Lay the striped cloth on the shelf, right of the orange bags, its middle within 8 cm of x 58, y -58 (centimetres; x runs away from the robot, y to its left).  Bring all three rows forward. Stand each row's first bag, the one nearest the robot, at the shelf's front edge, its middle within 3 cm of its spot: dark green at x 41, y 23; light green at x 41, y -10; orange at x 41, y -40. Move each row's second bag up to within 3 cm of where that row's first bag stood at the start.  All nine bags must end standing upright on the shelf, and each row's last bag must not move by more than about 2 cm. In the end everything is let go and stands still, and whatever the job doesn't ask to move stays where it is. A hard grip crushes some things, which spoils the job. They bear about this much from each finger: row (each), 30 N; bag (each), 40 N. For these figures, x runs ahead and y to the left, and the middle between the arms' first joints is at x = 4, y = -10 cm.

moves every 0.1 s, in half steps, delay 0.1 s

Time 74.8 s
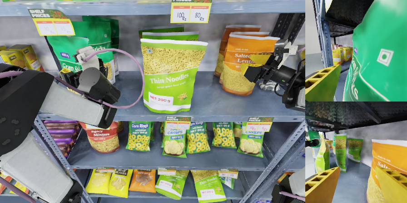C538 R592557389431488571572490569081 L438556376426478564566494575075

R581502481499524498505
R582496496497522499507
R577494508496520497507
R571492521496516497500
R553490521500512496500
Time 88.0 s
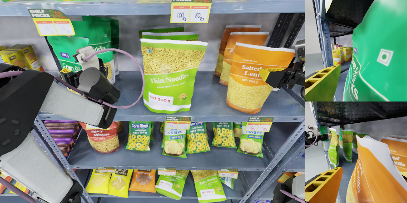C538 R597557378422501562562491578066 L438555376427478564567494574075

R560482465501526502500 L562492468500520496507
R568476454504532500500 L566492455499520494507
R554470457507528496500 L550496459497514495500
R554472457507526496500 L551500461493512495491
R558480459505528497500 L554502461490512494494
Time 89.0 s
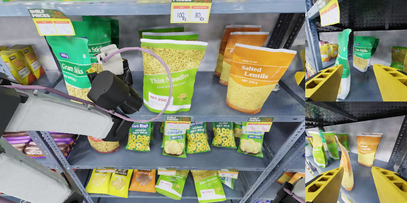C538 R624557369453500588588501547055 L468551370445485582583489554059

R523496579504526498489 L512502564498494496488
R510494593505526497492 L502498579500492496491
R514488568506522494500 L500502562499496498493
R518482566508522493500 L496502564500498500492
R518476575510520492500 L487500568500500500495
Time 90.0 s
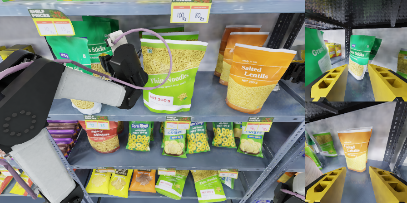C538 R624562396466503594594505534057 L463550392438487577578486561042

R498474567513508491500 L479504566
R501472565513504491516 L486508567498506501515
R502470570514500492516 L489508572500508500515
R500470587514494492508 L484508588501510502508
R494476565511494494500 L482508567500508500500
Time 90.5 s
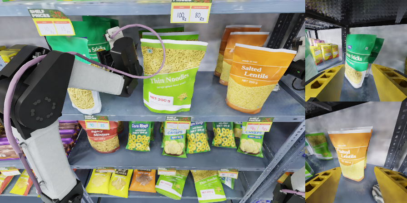C538 R622562413463503593593503536073 L457551408439487578579488560057

R491480562509486495513 L485508568501506502517
R492478557509480495513 L491506567503506501517
R491476562511476494508 L489504572504506500510
R480486547507472496507 L479506562503498501514
R475490530505472497507 L478502548503492501514
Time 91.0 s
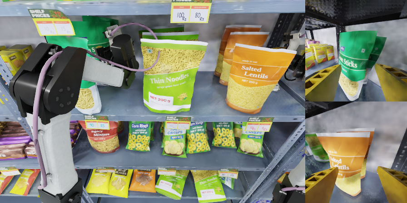C538 R622562425456502590590502544088 L454552418440486578580488559080

R476486518505474497500 L481498540504490500507
R479484511507476496500 L483498532503488501500
R481484511507480496500 L479502525503488501500
R483486507507484496500 L479502516503488501500
R487488505507488496500 L476500511502484499505
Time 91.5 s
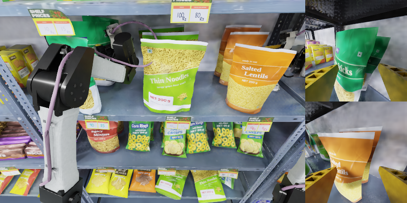C538 R620561428446502584584503554092 L453552425437484576578488562087

R489488501507492496500 L475498509502480499505
R490488503509494495500 L471494509504476498500
R492486502509496495500 L469498510502472499500
R492486502509496495500 L472504504502478499500
R494486501509496495500 L478504501500484500500
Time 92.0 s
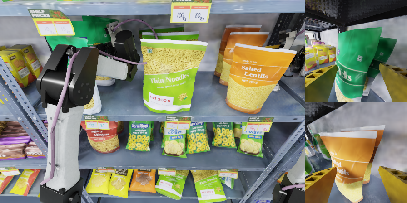C538 R619561428444502583583503556092 L451550427430484570571488569091

R496488502507498496500 L482504496502490499500
R498490501505498497500 L483502498502492499500
R500494500 L486502499502492499500
L486504499502492499500
L489504501502494499500
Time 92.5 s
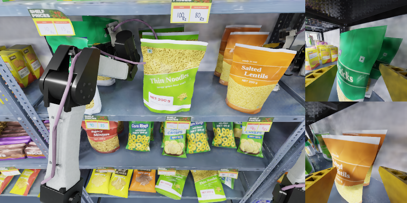C538 R619560428442500582582500558092 L450551426428484567569488571091

L492504502
hold
hold
hold
hold
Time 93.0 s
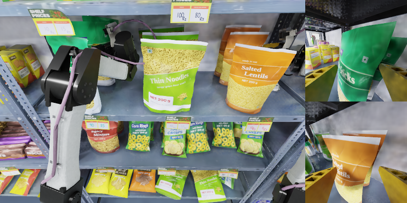C538 R619560428442500582582500558092 L449551427426484566568487573091

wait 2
R495500503500488500500 L492500502499490498500
R487500505500476500500 L481502503499480498500
R484500504498466501500 L472502504499470498500
R480504497494460501500 L468506499495466498500
R476506490492458502500 L466506496495464498500
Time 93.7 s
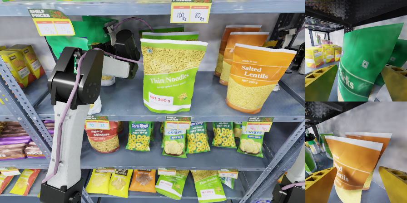C538 R617558430432499573573497568092 L446551428419484557559486580091

R474506485492458502500 L464504492495464498500
R470506482490460503500 L463502491496464497500
R468506483490460503500 L462504489494466497500
R474506487490472503494 L473504488494476497494
R481508490490482503494 L484502488493486499494
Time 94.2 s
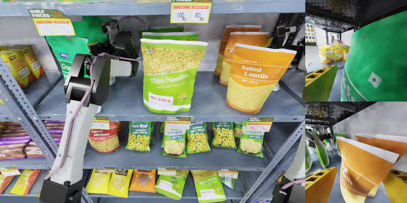C538 R613557429417500556556496583090 L439551428409486539541485590089

R489512492491490505488 L495500491494494501488
R495510496493494504488 L501500497494498501488
R498510496493498504488 L503506501494500501488
R499510498493498504488 L505508504494500501488
R499508498495500503488 L505506504495500503488
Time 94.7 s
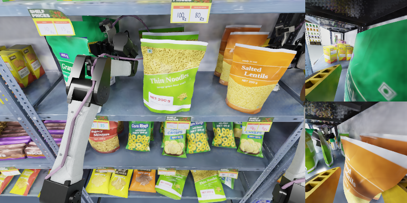C538 R612558429415500553553497585069 L438550427408487536538484591068

R499506498495500503488 L503506505495500503488
R499506498495500503488 L502504504496502502488
R499506498496500502488 L503500501500502500491
R499506498496500502488
R500502500498500501488
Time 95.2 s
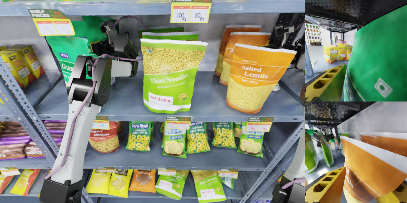C538 R612559428415501552552500585044 L439551427408487536538486591051

R500498500500500500492
hold
hold
hold
L498496496
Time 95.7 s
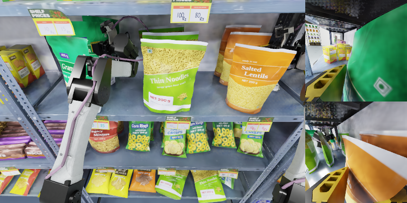C538 R612559428415501552552500585039 L439551428408486537539486591051

L499496498
R500496500 L499496498
R500496500502500499494 L499496498500498500494
R500494500502500499494 L499494498500498500494
R500494500502500499492 L499494498500498500492
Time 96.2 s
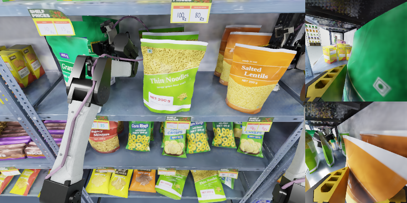C538 R611559428414500551551501586035 L439551428408486537539486591047

R501494502502502499495 L499494498500498500494
R502494504502502499493 L499494498498498501493
R502492504502502499495 L497494499500500500494
R502492504502502499493 L500494500500500500492
R502492504504502498494 L500494500502500499494
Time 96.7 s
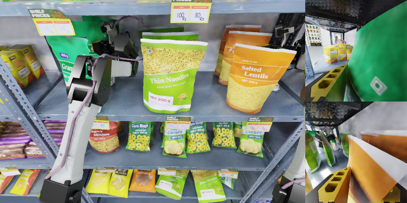C538 R611559428414501551551502586028 L439551427408487536538488592042

R502492504504502498492 L500492500502500499504
R502494504504502498493 L500492500
R501494502504502498504 L500492500
R500494500 L500492500
R499482498 L500478500
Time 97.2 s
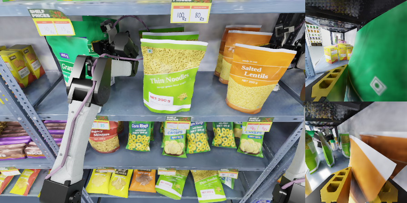C538 R612558429415501552552501585025 L439551427408488536537488592041

R499468498 L500462500
R499462498 L500450500
R498462496 L500440500507504501500
R498480496 L502442499513506502500
R498494496495498503500 L501448497515508503500
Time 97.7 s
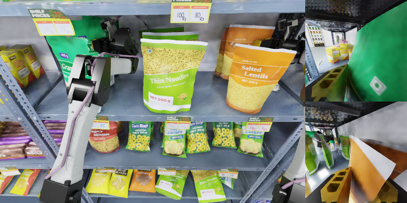C538 R612551429415500552552498585025 L439550428407491534535495594041

R499502498495498503500 L500450496520508503500
L500450496522508502500
L502450495522508502500
L502450495522508502500
L500452496522508502500
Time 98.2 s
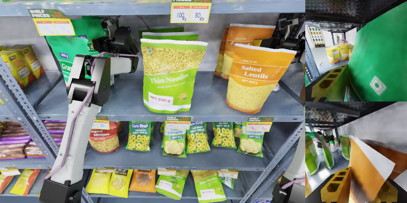C538 R612552429415500552552499585025 L439549428407491534535495594041

L500456496519508501500
L500462496515506503500
L500466496513506502500
L500476496508504502500
L499486498
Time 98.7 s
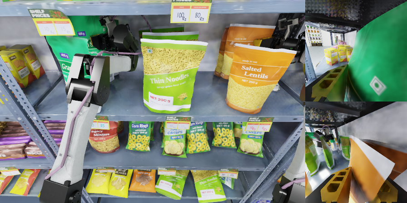C538 R612552429415500552552500585025 L439544428408487536538488592041

hold
L499508503
L499512503
L499512503
L499512503
L501512502
L502512504
L502512504
L501510502
L502510504
L502510504
L501508502
L501508502
R488500482 L498510476
R475502463500502500500 L494512451
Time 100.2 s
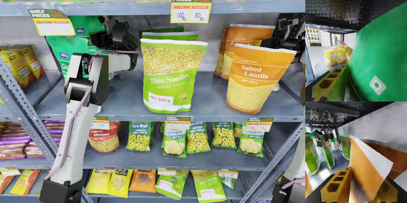C538 R612554428415501552552502585025 L439546426408487537539490592041

R462500443500504500500 L487504425499502498500
R451474427507506496500 L480478409509502495500
R448458426512506493500 L473456405518504495500
R453462435514506492500 L470464416517502493500
R465466448516506491500 L471478438515504494500
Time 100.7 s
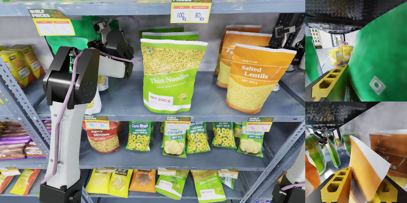C538 R604556417415501552552507585025 L435547412409487539540493591041

R473470455514508492500 L472490456511504496500
R487482468512508493500 L490510474508502498500
R495492478512506493500 L508522482506502499500
R499494485512506493500 L518524488506502499500
R505498484512506493500 L523524488
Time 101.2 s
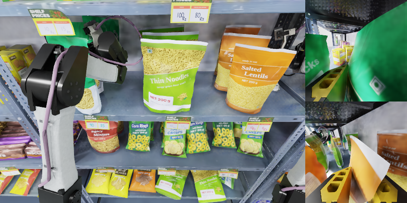C538 R601558412415501553553506585025 L432548406409487539540489591041

R511498483511506494500 L527524492
R511494483511506494500 L525526496
R511498483509504495500 L518528499
R514504483507506496500 L510530501
R515504485505506497500 L505528502495498498500
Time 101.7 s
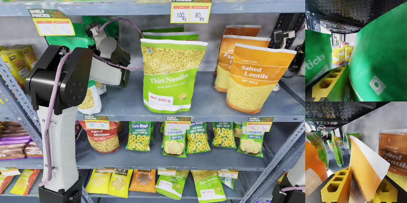C538 R600558411414501551551502586025 L435548404410485540542486590041

R516502487504508498500 L506528503495498498522
R513502491504508498500 L506528503494498497522
R512500493504508498500 L507526505494498497514
R512500493502508499500 L503530505489496497500
R512500493502508499504 L500530504489494497500
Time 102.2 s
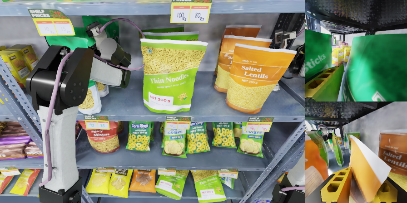C538 R601559410414500551551501586025 L436547404410484541544484589062

R511500494502508499500 L497530504489494497500
R510500497502506499529 L500528509491494496513
R508500498500504500530 L502520512492494498513
R502500499500502500518 L503510510496496497507
R495498503500498500514 L501502506
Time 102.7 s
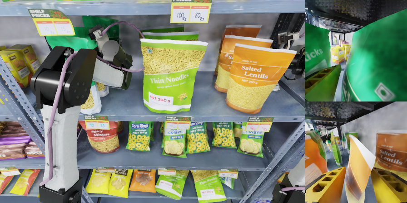C538 R604559409417500555555501583053 L436551406409486540542486590075

R493498504500498500513
R493496504500498500507
R493496504
R495496503
R495496503
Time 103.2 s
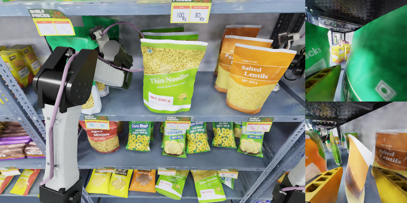C538 R604559410417500556556501583065 L436551406409487539541486590075

R495496503
R495496503
R496496502
R496498502
hold
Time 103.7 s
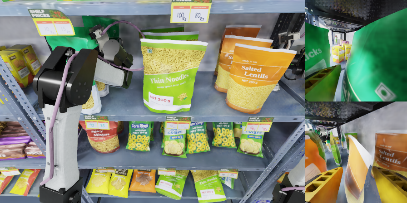C538 R604559410417500556556500583065 L436551406409487539541486590075

hold
hold
hold
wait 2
R512492500501510502506 L521500497499508503500
R521482497502522504506 L544498497499516503500
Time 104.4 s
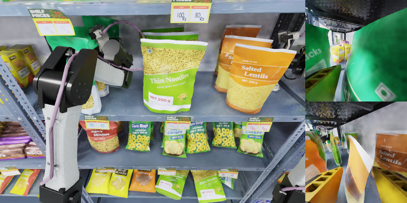C538 R604558410417500555555500583068 L436551406409487539541486590075

R530474497505534504508 L569496492497526504507
R531468494506542506505 L582490487497534504507
R540458494510548506505 L581474477504540503500
R545456494510552506500 L577464470509542500500
R551462488510554506500 L574468460508546498494
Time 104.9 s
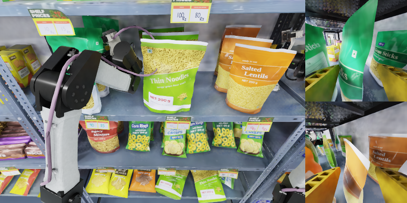C538 R607555409430497571571501570077 L451553404418488556556494582081

R556468485507554505500 L573476454504550500494
R567476473506552503494 L563484440501550497488
R573480462506552503494 L558486432498548496488
R565490465504542503493 L544488442500538496489
R561498453501538502488 L536492437500534496492
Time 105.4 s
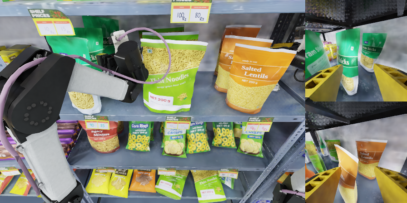C538 R616551404453495588588501547071 L463551393436490576577498564063

R557504442500534500488 L533500432496532497495
R557512428498534501492 L536502419492532498500
R546512418497532499493 L526492410495532496500
R533516414497530499494 L515492407496530493500
R526520413496526500500 L505500409496528493500
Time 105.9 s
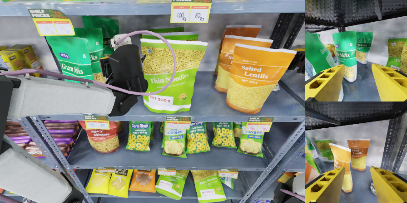C538 R625551390470496595595502530054 L470550378453494588588502548059

R516522412496524500500 L496504413494528494510
R511524412496524500500 L489508417494528494510
R507526412496522500500 L482510421494526494506
R500526413496522500507 L478512423495528496508
R496528413494520501507 L478514426494528497508
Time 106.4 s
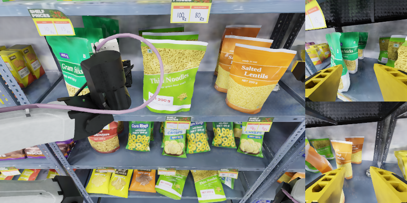C538 R626553372484497599599501516055 L467549361468498595595500532071

R490532419493518504505 L481518431495526498500
R493528442495512503500 L489518451495520498500
R491530455494510506507 L498522476496512500500
R493534463492508507506 L503522494496506500500
R492534461492508507500 L504518498497506499500
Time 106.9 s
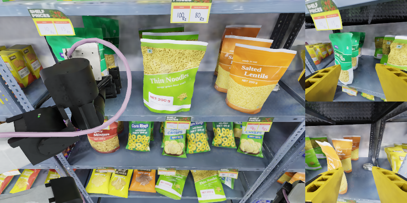C538 R624554360494498600600500506066 L464549352478500598598501522075

R492528464496506505500 L503512496500504496500
R493528470496504505500 L501506497502504492500
R494530476494504506500 L500504496504502491500
R496526480496504505500 L498500496504502491500
R494524481496502505500 L498498496503502494500
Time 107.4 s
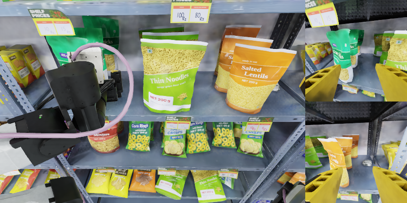C538 R622555354498499600600500502066 L464551352479501598598502521075

R496526480496502505500 L499494498504500495500
R497524481496502505500 L500494500
R498524488
R498522492
R500522496
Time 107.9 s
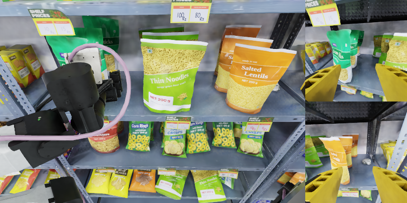C538 R621555351499500600600500501066 L464550351480500598598498520075

R500522496
R501520497
R501520497
R501514497
R501506497
